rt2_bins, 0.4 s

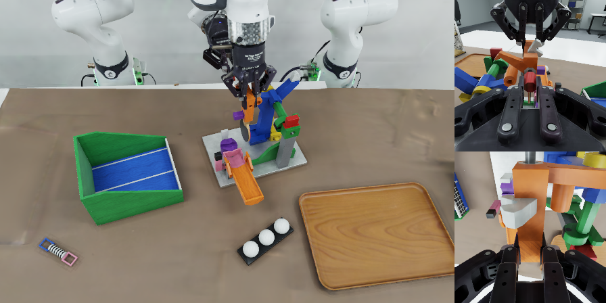R 415 41 237, 25 7 -97, -30 96 -1, 23. L 303 6 230, 93 28 -24, 29 -96 3, 18. Camera 1030 -45 896, -58 3 -82, 2 100 2

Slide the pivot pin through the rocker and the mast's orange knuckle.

0 128 128 128 128 128 128 255 120 125 128 128 128 128 255
